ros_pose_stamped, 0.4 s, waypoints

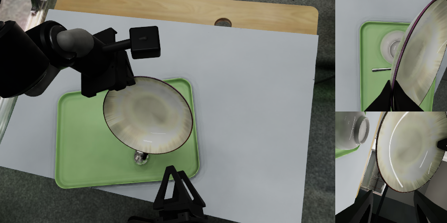R 371 -31 169, 94 30 -18, 8 31 95, 46. L 522 70 246, 4 -29 -96, -96 -27 4, 3. Camera 349 -105 717, 25 19 -95, 16 -98 -15
right_pose: {position: {x: 0.3712, y: -0.0307, z: 0.1686}, orientation: {x: 0.363, y: 0.676, z: 0.463, w: 0.444}}
right_gripper: {position: 0.0458}
left_pose: {position: {x: 0.5223, y: 0.0702, z: 0.2456}, orientation: {x: 0.790, y: -0.595, z: 0.105, w: 0.106}}
left_gripper: {position: 0.0030}

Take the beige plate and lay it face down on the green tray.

right_pose: {position: {x: 0.3741, y: -0.1065, z: 0.1648}, orientation: {x: 0.422, y: 0.723, z: 0.408, w: 0.364}}
right_gripper: {position: 0.0862}
left_pose: {position: {x: 0.4896, y: 0.1227, z: 0.2330}, orientation: {x: 0.785, y: -0.588, z: 0.186, w: -0.055}}
left_gripper: {position: 0.0000}
